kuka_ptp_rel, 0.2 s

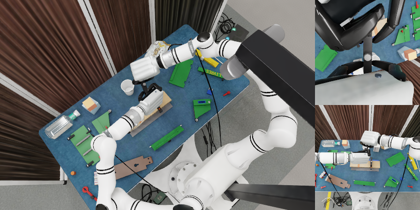R joints 104 -55 -18 -67 -113 46 61, 489 -1 358, -1 8 -100, 33 94 8, 15, tips -10 81 127, -8 120 133, -15 88 81, -33 87 76, -52 92 73. L joints -47 -91 -97 -85 -115 63 -53, 448 15 352, 82 -22 -54, -32 -94 -10, 17, tips -7 78 136, -5 119 142, 6 89 89, 23 90 84, 42 97 82. Camera 139 207 1201, 26 -21 -94, -64 -77 0

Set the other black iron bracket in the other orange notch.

R: GRIP(0.0)
L: PTP_REL {A1 0.27, A2 -0.17, A3 0.01, A4 -0.32, A5 0.10, A6 -0.37, A7 -0.21}
L: GRIP(0.0)
